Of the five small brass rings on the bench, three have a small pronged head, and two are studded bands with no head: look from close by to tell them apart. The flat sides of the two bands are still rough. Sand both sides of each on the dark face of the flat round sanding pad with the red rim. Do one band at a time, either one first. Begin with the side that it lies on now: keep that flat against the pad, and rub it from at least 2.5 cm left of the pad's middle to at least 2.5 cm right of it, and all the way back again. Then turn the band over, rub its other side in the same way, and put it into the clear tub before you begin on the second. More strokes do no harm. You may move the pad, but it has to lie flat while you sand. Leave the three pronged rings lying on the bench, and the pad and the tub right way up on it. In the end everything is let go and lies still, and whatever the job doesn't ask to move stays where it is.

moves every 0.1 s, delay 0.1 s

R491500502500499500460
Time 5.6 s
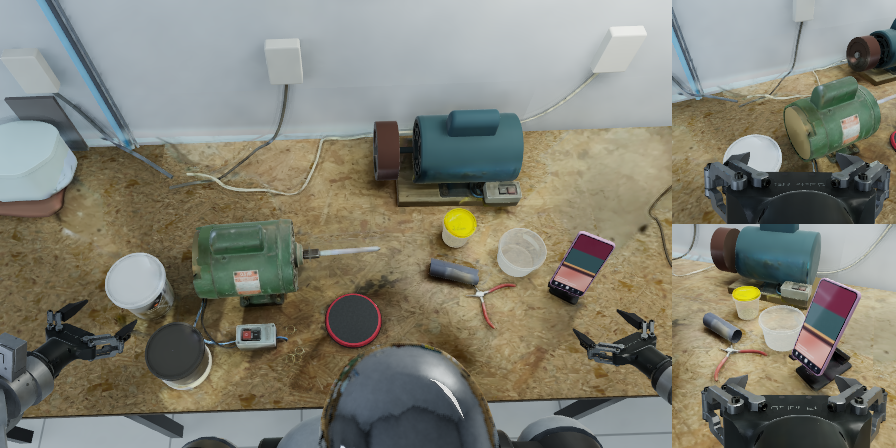C561 R627768341469557576593500537102e604739208 L398733336529560575593502462102e402699195

R483500503500499500460
R473501507499495500460
R467502510499491500471
R465502512499490499484
R465502513499490499493e520493507
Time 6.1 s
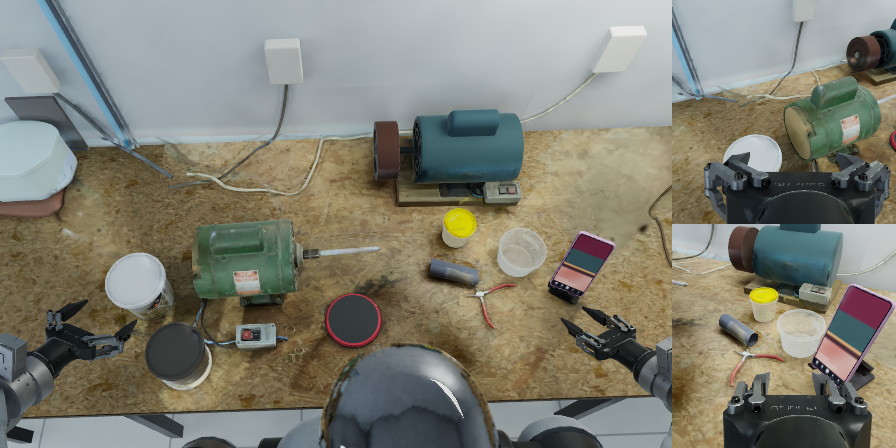C561 R616769344464558573590500544049e606739209 L398733336529560575593502462102e402699195

R465501513499490499500e523492509
R465503512498489499500
R465503513499489499500
R466502513499490499500
R466502512499490499500
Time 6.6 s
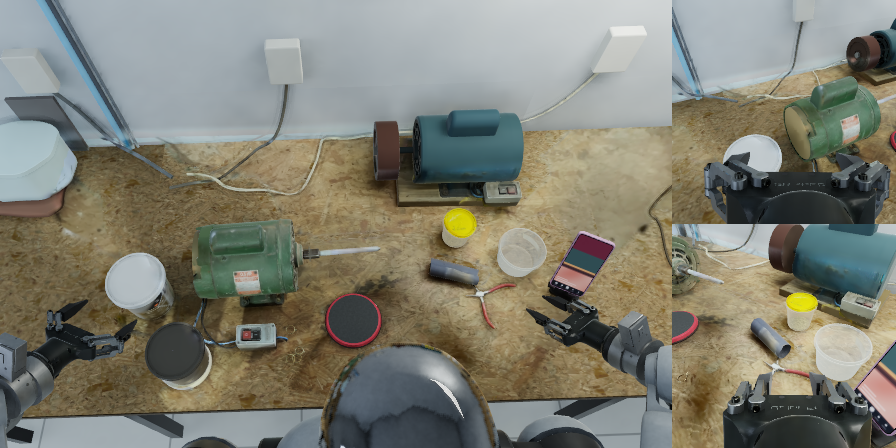C561 R599770350452560564580500560045e615737215 L398733336529560575593502462102e402699195

R466502512499490499500
R465503512499490499500e523494521
R465503512499490499500e524493523
R465503509499490499500
R465503509499490499500
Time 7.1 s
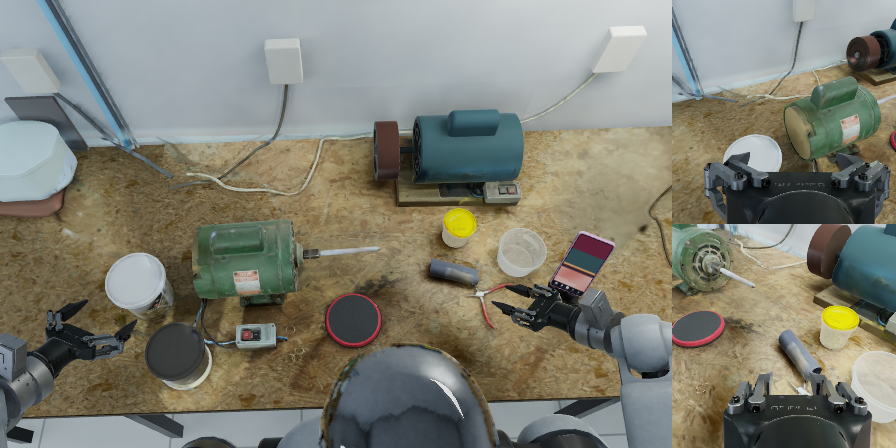C561 R581772355443562554568500573045e625736226 L398733336529560575593502462102e402699195

R465503509499490499500
R466503509499490499500
R466504507499490498500e518494530
R466504506500490498500e517493531
R465504503499490499500
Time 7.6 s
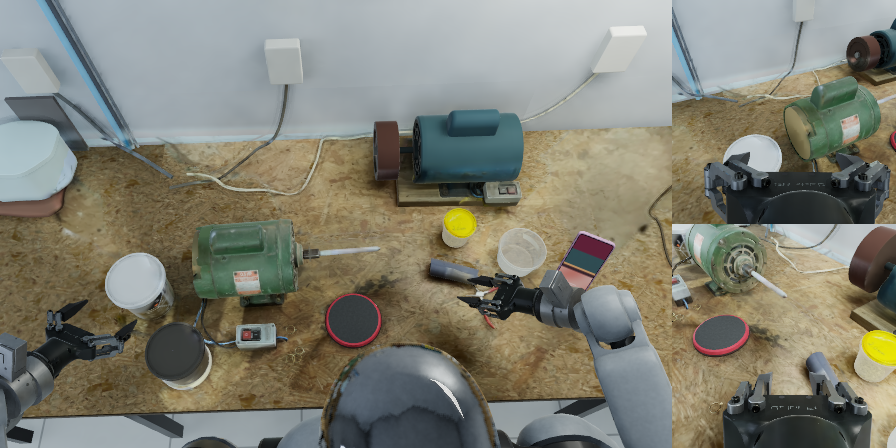C561 R561774359435564541553500585045e632736242 L398733336529560575593502462102e402699195

R465503503499490499500
R465503502499490498500
R465503500499490499500
R465503499500490499500
R465504498500490499500e499503530
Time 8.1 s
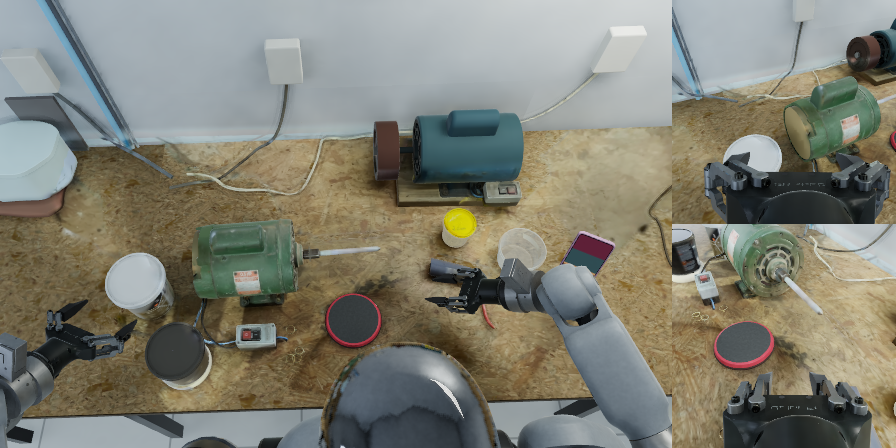C561 R543775359430566528537500593045e633738258 L398733336529560575593502462102e402699195

R463504497499490499500e498503531
R465504497499491498500
R464504496500490499500
R464504494500490499500
R465505494500490499500
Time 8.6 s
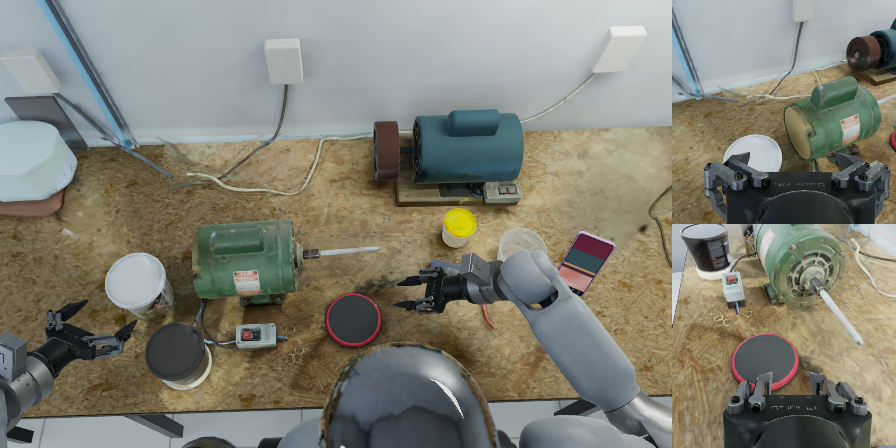C561 R527777357428568516522500598045e630741271 L398733336529560575593502462102e402699195

R464505494499490499500
R465507493499490499500
R465507493500490499500
R466508493500490499500
R465509492500490499500
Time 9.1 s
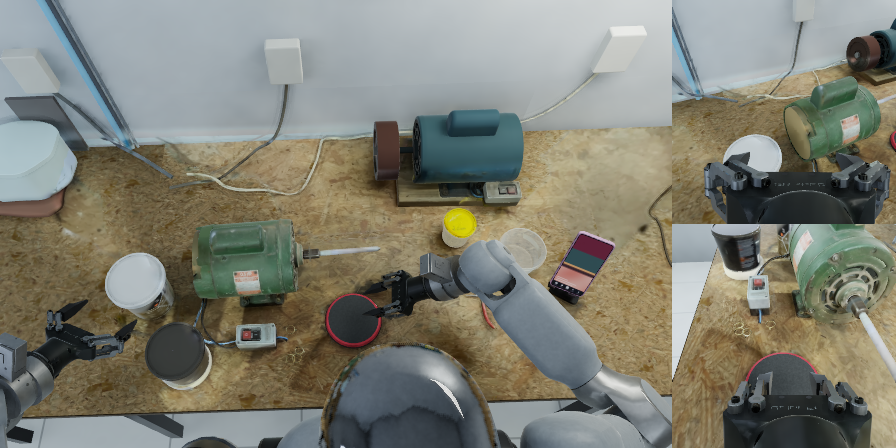C561 R510781353428569503505500600045e622745284 L398733336529560575593502462102e402699195

R466511493500491499500
R467512492500491499500
R480508496500494499500
R483509497
R483511498
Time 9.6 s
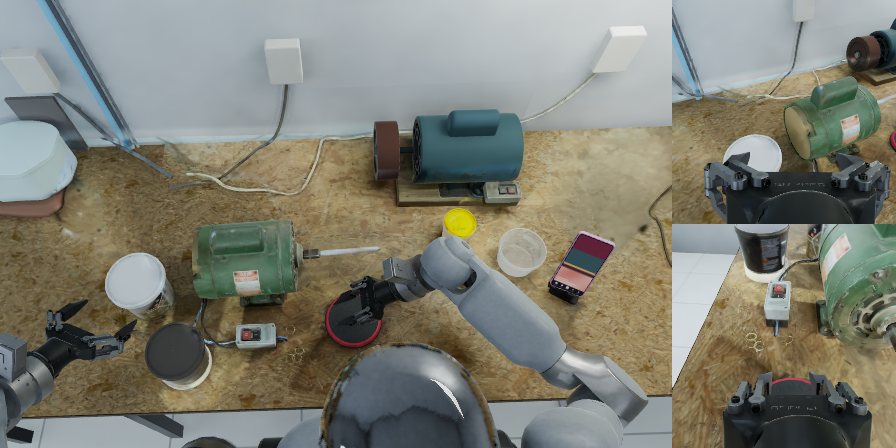C561 R496786349429570494491500600045e613748293 L398733336529560575593502462102e402699195

R480511495
R489507497
R492507498
R492509500
R491509499
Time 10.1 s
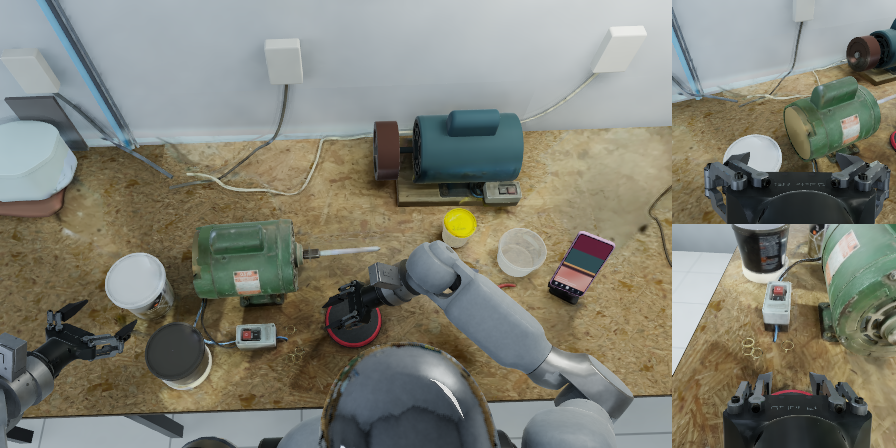C561 R489789348429570494491500600045e609750294 L398733336529560575593502462102e402699195

R493507499
R495506500
R495505499
R495505499
R495505499
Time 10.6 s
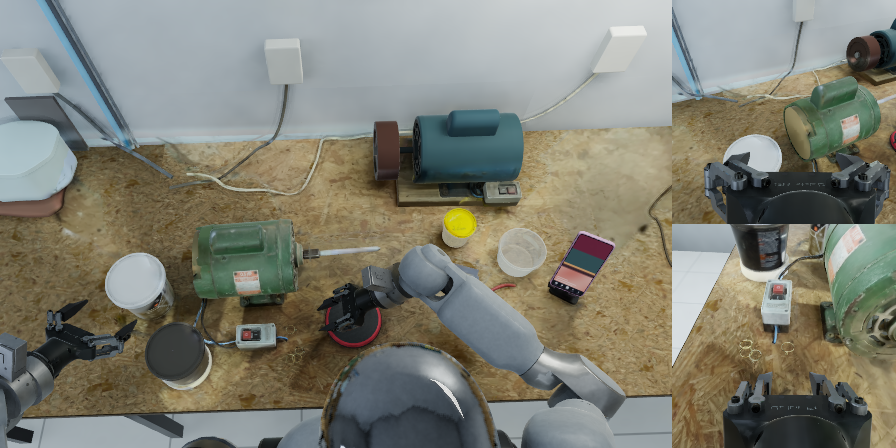C561 R486792348429571494491500600045e606752295 L398733336529560575593502462102e402699195

R495505500
R497504500
R498502500e496504497
hold
hold
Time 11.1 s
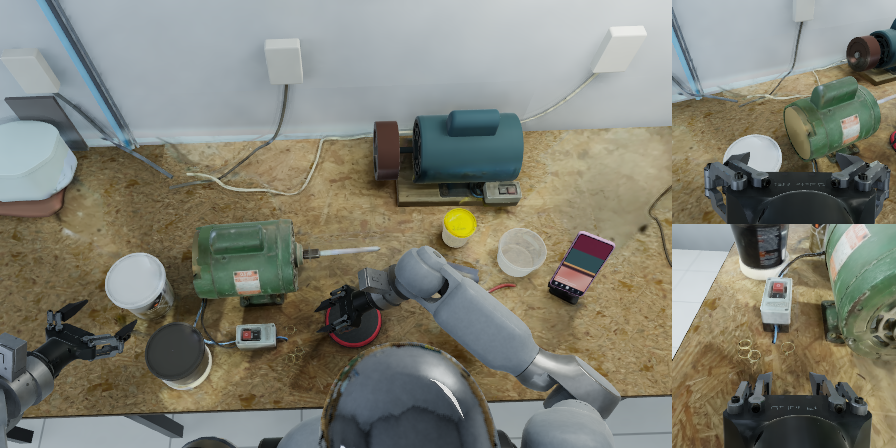C561 R485794348430571494491500600045e605753294 L398733336529560575593502462102e402699195

hold
hold
R500507502
R499515504
R500517503
R501514500
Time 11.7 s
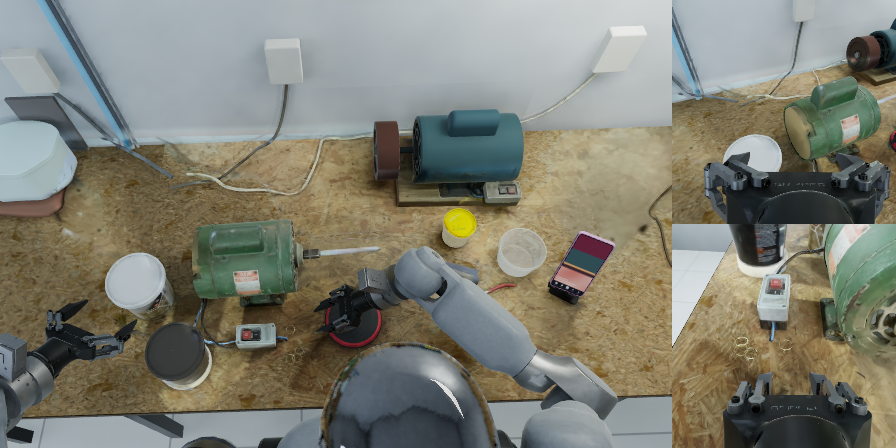C561 R485797349429570494491500600045e604753294 L398733336529560575593502462102e402699195

R505508500
R508504500
R513502502
R516500502e506500492
R521500502e509500490
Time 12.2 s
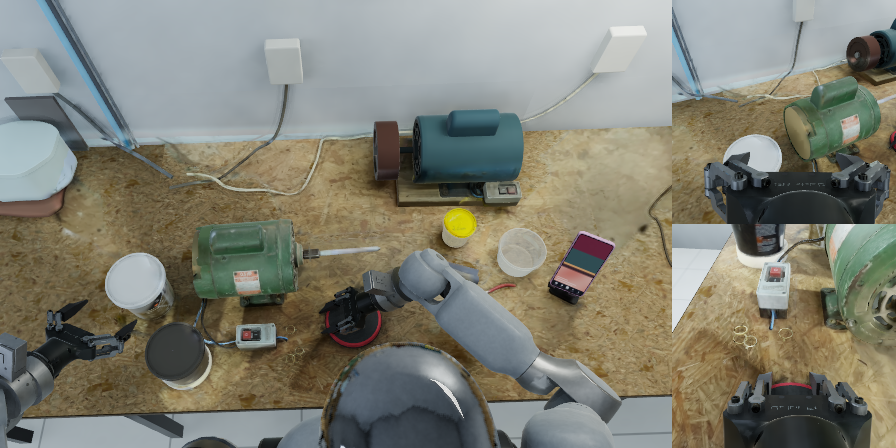C561 R489800349429570493491500600045e606753292 L398733336529560575593502462102e402699195

R525501502
R531502503
R535503504
R537504504
R539505504
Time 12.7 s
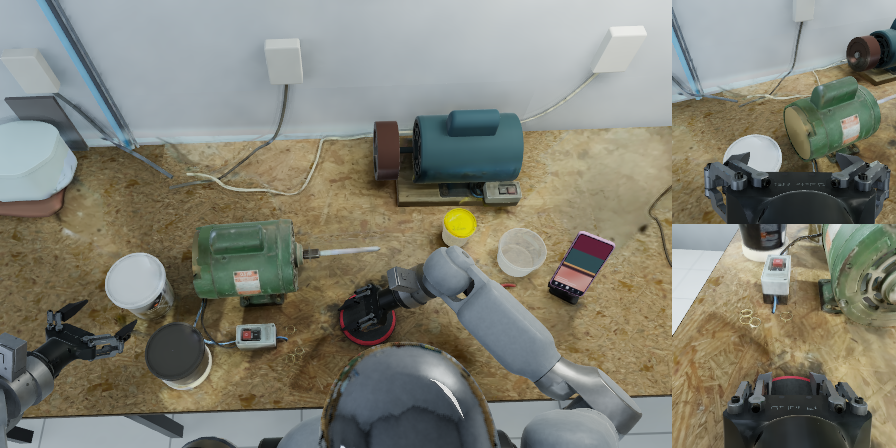C561 R500798350428569493490499599045e612751288 L398733336529560575593502462102e402699195

R540506504
R540507504
R541508504499502497500
R542509505499502497500
R542509504
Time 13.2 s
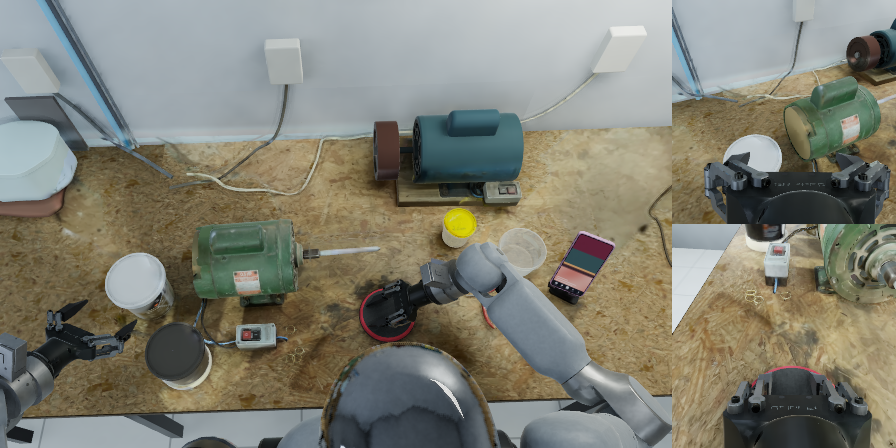C561 R516797352428569493490499599045e621746284 L398733336529560575593502462102e402699195

R538509503499501498500
R529510502499501497500e516486497
R524510502499502497500e515486499
R524509502499501497500
R524510501499501497500
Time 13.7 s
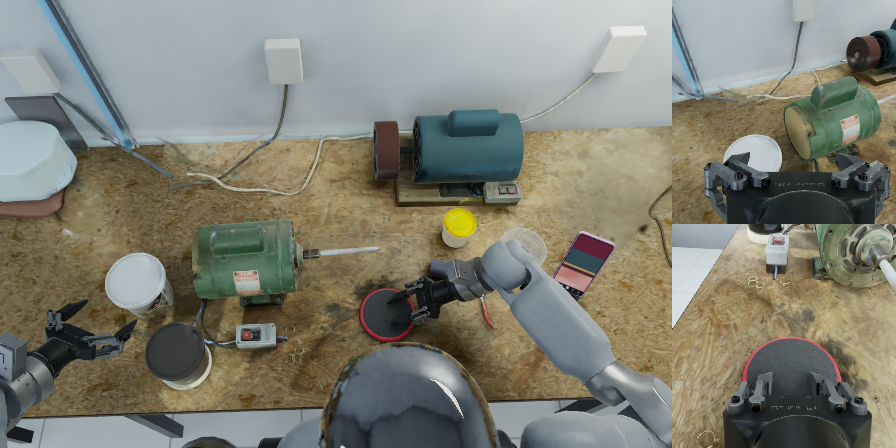C561 R527797353427568494490499600045e628741282 L398733336529560575593502462102e402699195

R521510501499501497500
R517509501499501497500
R516509501499501497500
R516509501500501497500e509490500
R516509501500501497500e510488501
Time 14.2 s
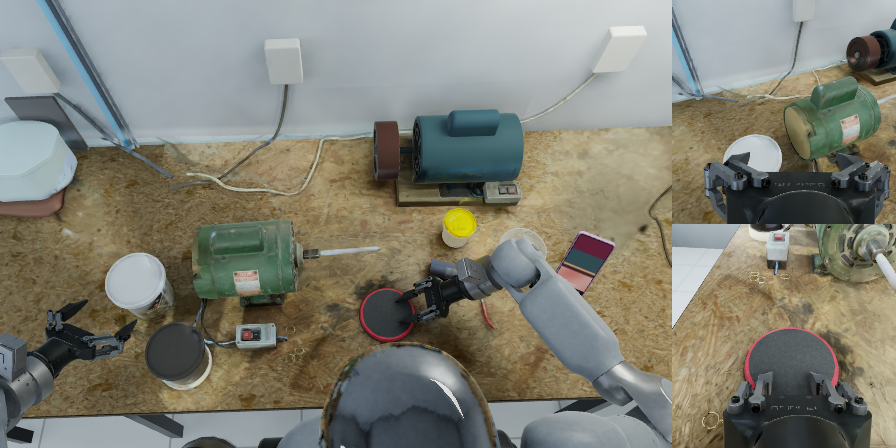C561 R532797354427568493490499600045e630738282 L398733336529560575593502462102e402699195

R516510501499501497500
R516510501499501497500
R515510501499501497500
R514510500499501496500
R512509500499502496500
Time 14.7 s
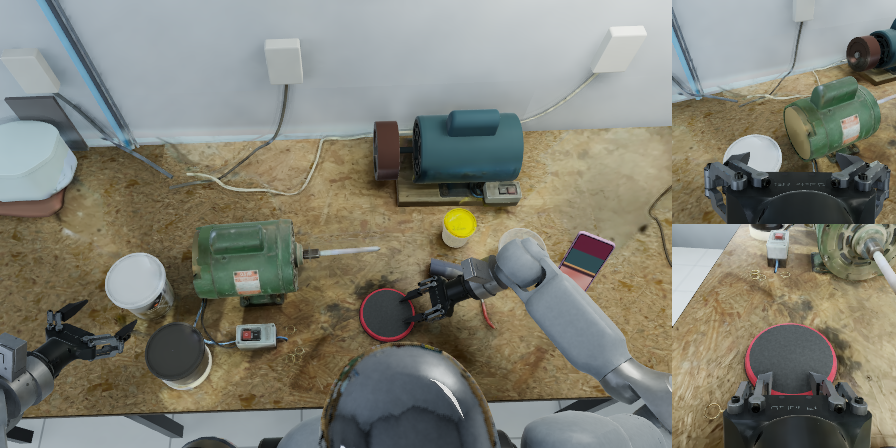C561 R534797354427568493490499599045e632736282 L398733336529560575593502462102e402699195

R512509500499502496500
R511510500499501497500
R510509500
R510509500499501497500
R510509500499501497500
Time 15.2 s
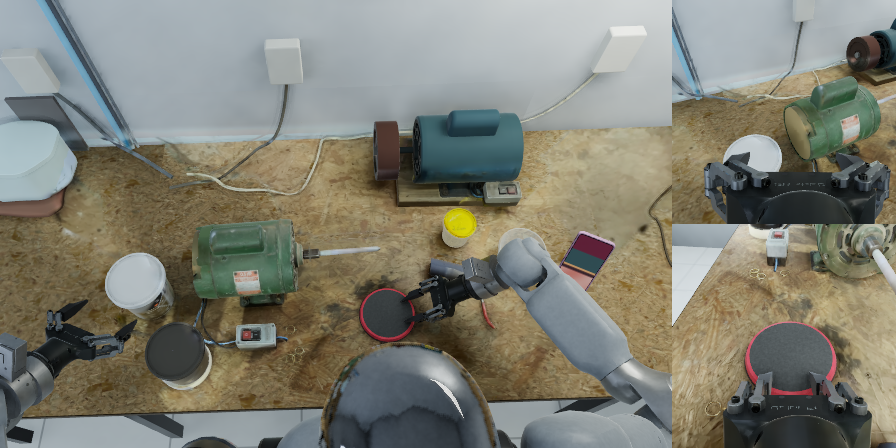C561 R534797354427568493490499600045e633736282 L398733336529560575593502462102e402699195

R510509500499501497500
R509509500499501497500
R509509500499501497500
R510509500499501497500
R509509500499501497500
R509509500499501497500
R505497500499501497540
R500485500499501497540
R497485498500505499540
R496489498501509501527
R499498493500514500516
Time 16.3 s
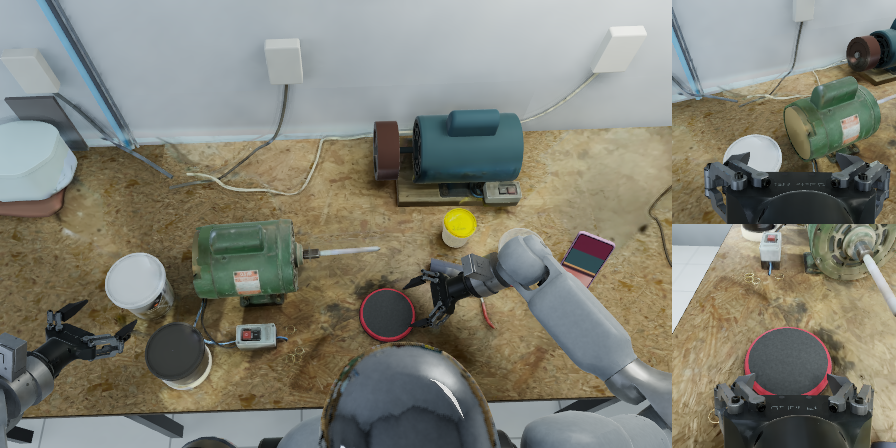C561 R534793355429570497496500600091e634734280 L398733336529560575593502462102e402699195

R497498492500518500507
R496497489500518501500
R496497488500518501500
R497499489500519501500
R495499488500519501500
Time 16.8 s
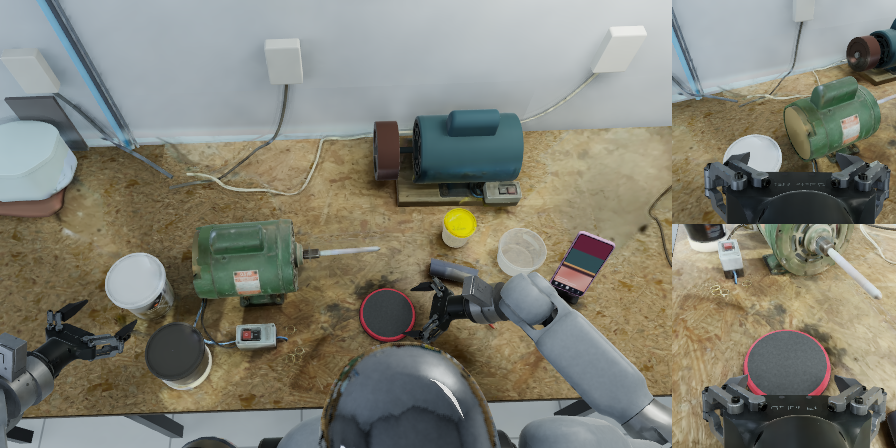C561 R534793353431569522530500595102e637734263 L398733336529560575593502462102e402699195

R495499488500519501500
R493498489500518501500e493503467
R493500489500518501500e490505469
R493500489500519501500
R492501488500519502500
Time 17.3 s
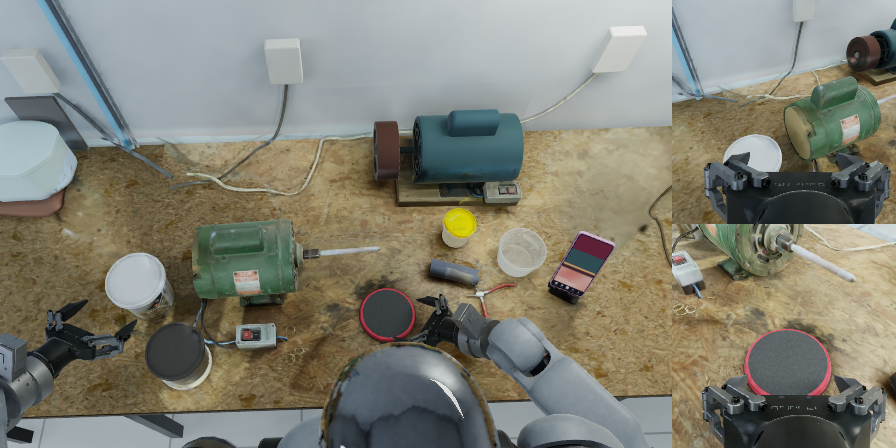C561 R533794349445569547564499577102e632737245 L398733336529560575593502462102e402699195

R493500490500519502500e484507473
R495502490500519502500e487504480
R493503488500518501500
R492505489500518502500
R493505492500519502500
